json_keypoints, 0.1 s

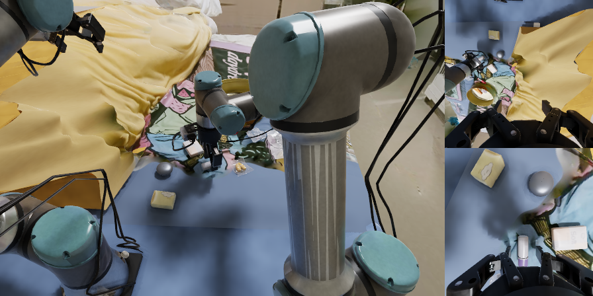R 407 71 24, 0 0 -100, 88 48 0, 58. L 372 368 423, 48 -1 -88, -2 100 -2, 88. Camera -288 -29 735, 73 6 -68, 9 -100 0
{"right": {"points": [407.7, 71.3, 144.2, 372.9, 52.3, 24.3, 441.9, 89.7, 24.1]}, "left": {"points": [314.7, 369.3, 528.7, 371.3, 421.8, 422.2, 373.2, 314.2, 424.6]}}

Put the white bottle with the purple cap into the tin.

{"right": {"points": [407.7, 71.5, 137.4, 390.3, 61.9, 17.5, 424.3, 80.4, 17.3]}}
